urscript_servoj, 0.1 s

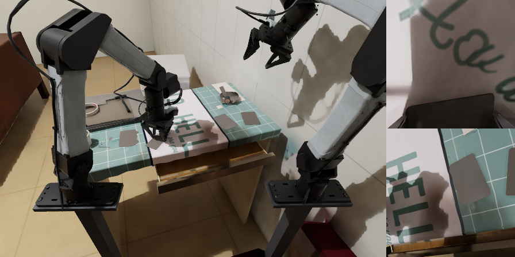R joints 10 80 89 -71 -19 15, 301 -200 278, 36 39 -85, 8 -92 -39, 81. L joints -36 106 62 -46 0 -9, 250 124 13, 0 0 -100, -47 -88 0, 46. Camera -353 16 521, 79 -2 -62, -2 -100 1
servoj([0.1798, 1.4047, 1.5479, -1.2475, -0.3232, 0.2589]) # right
rq_move(46) # right
servoj([-0.6336, 1.8570, 1.0820, -0.7945, 0.0015, -0.1519]) # left
rq_move(136) # left

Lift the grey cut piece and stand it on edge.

servoj([0.1464, 1.4596, 1.4594, -1.0895, -0.5912, 0.2841]) # right
rq_move(47) # right
servoj([-0.5782, 1.8318, 1.1422, -0.8513, 0.1121, -0.1237]) # left
rq_move(159) # left
